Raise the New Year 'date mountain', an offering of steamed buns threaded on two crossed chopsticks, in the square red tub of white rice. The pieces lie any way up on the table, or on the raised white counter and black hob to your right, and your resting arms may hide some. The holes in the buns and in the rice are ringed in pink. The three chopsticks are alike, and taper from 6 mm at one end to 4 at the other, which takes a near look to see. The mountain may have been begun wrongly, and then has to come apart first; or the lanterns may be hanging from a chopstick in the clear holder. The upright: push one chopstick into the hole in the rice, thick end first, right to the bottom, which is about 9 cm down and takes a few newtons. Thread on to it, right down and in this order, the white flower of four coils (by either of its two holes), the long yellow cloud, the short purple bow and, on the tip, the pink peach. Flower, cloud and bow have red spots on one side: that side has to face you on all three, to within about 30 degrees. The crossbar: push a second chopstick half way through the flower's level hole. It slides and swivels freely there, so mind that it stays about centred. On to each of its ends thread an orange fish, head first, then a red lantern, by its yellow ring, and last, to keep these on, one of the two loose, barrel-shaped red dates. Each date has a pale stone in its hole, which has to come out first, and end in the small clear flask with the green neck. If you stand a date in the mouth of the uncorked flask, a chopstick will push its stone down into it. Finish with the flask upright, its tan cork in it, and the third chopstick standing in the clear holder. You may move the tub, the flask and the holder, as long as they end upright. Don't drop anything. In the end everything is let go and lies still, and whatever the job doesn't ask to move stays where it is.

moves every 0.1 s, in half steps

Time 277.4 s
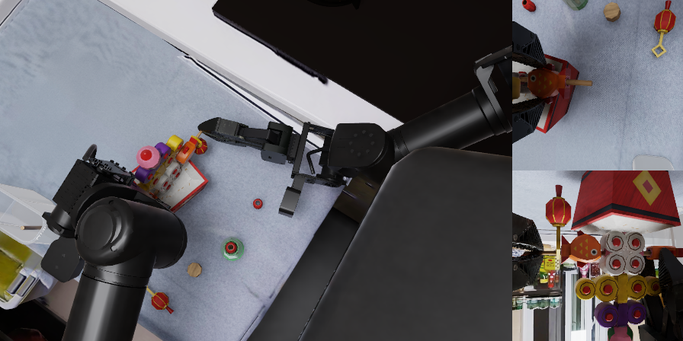C577 R475703318403503525497400501003e600644310 L454706284510598515416500555044e456633198

L501500502500500500525
L501500502502500499512
hold
hold
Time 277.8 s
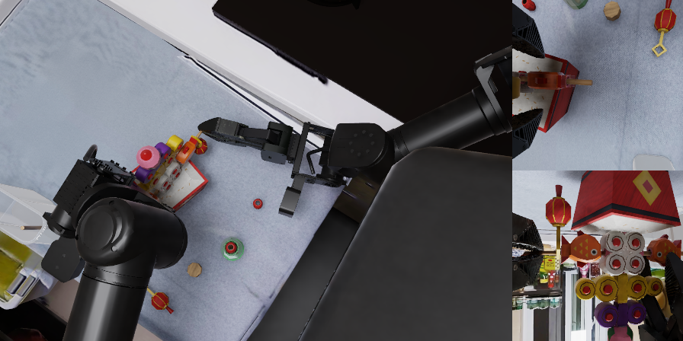C577 R475703318403503525497400501003e600644310 L454706285510598516416499555062e456633198

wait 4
L495492491
L490486483
L477474469
L472464461
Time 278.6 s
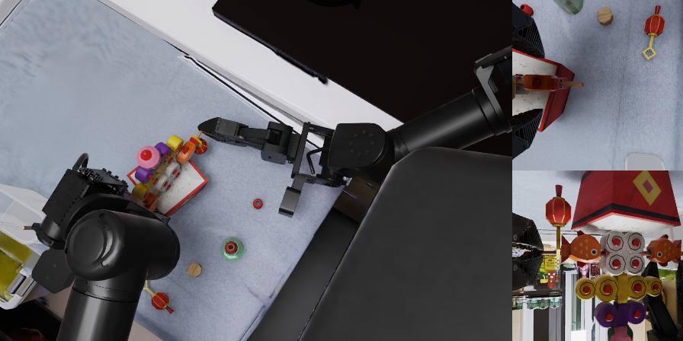C577 R475703318403503525497400501003e600644310 L452702280510598516417500555062e454631194

L471466464
L478472471
L486480480
L489486490
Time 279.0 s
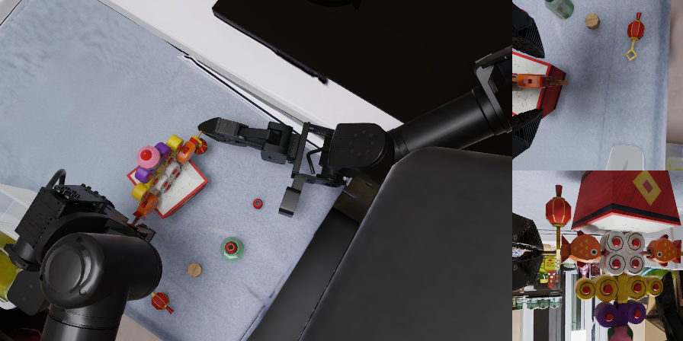C577 R475703318403503525497400501003e600644310 L448698274510598516416500555062e451628188

L495494496
hold
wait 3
Le499500503
L496502505502500503500e503504501
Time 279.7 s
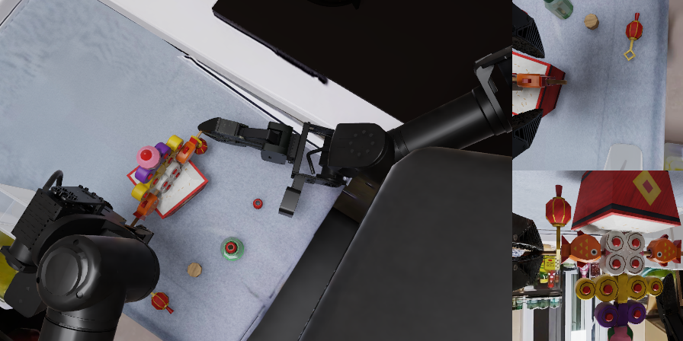C577 R475703318403503525497400501003e600644310 L447697274509598516416499555062e451628187

L489506509505502509500e507510496
L484510512507504512500e514516492
L481514511508504514500e518522487
L478514513510506517500e522526482
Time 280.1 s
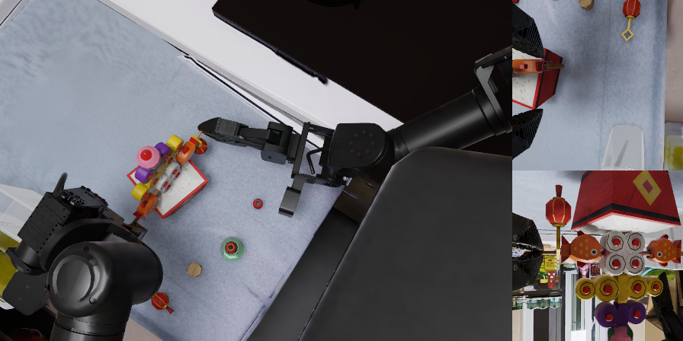C577 R475703318403503525497400501003e600644310 L442698277500598522419487557062e453631185

L475516513512506521500e526530477
L471516510513506522500e531532474
L469514507513508525500e535534470
L468512505513508530500e539534468
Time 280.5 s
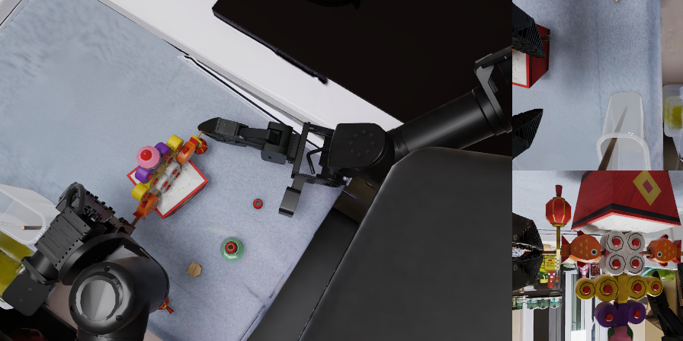C577 R475703318403503525497400501003e600644310 L435700280482593532427465559062e460638180

L469510500511508531500e544534464
L473508493509510532500e546534461
L474506488507512535500e552532458
L479506480505512536500e555530456
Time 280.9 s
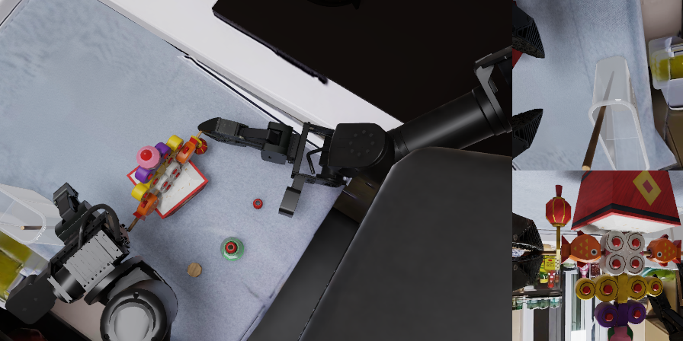C577 R475703318403503525497400501003e600644310 L427699280461582541445443561062e469644173

L486504476504514537500e557526452
L492504470499516538500e559522451
L500506465495516538500e561518450
L509508460491518540500e563514449
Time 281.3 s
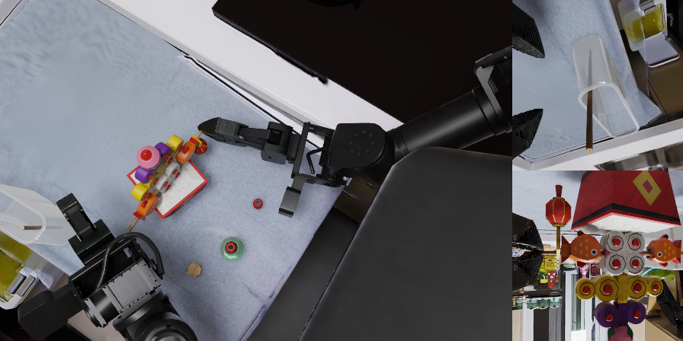C577 R475703318403503525497400501003e600644310 L424697275443567547473430567062e480648163

L520512460488520538500e564508448
L529518455484522535500e564504448
L538522454481524535500e563498446
L543530451477526532500e562492447
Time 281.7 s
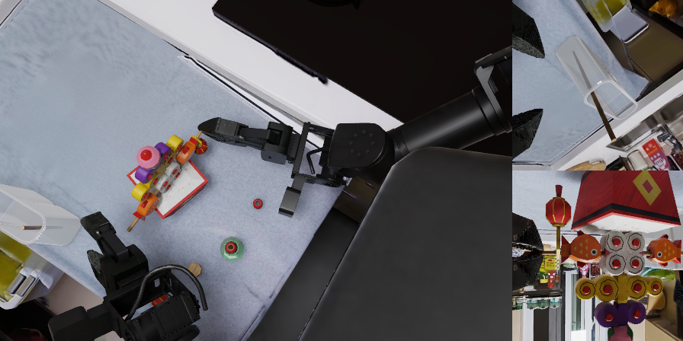C577 R475703318403503525497400501003e600644310 L428698269434556551502434575062e491649154

L550536451475528529500e560488448
L554542447473526525500e556484450
L558548445469526523500e554482454
L560552444468528521500e551478456
